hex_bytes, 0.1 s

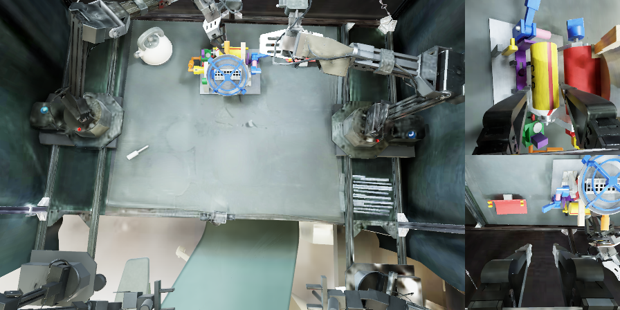R 142 726 438, -1 85 53, -100 -1 0, 28. L -19 928 544, 48 73 -49, 2 -57 -82, 39. Camera 1016, 0 98 18, 100 0 0

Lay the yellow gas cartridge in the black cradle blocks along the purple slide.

8008008008008008008E57F47F18177F97FB803FFF
